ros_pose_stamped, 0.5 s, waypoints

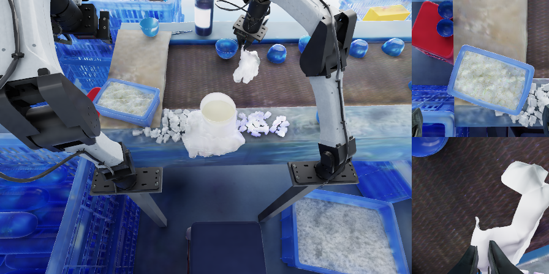R 435 -87 153, 17 8 -98, -52 -84 -16, 10. L 272 358 308, 44 1 -90, 1 -100 0, 98. Camera -240 101 677, 50 -5 -86, -5 -100 3
right_pose: {position: {x: 0.4352, y: -0.0874, z: 0.1532}, orientation: {x: -0.956, y: 0.278, z: -0.069, w: 0.062}}
right_gripper: {position: 0.0105}
left_pose: {position: {x: 0.2716, y: 0.3584, z: 0.3077}, orientation: {x: -0.974, y: -0.004, z: -0.227, w: 0.002}}
left_gripper: {position: 0.0981}

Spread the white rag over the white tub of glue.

right_pose: {position: {x: 0.4071, y: -0.0747, z: 0.1987}, orientation: {x: -0.992, y: 0.039, z: -0.101, w: 0.064}}
right_gripper: {position: 0.0000}
left_pose: {position: {x: 0.2717, y: 0.3584, z: 0.3078}, orientation: {x: -0.974, y: -0.004, z: -0.227, w: 0.002}}
left_gripper: {position: 0.0982}
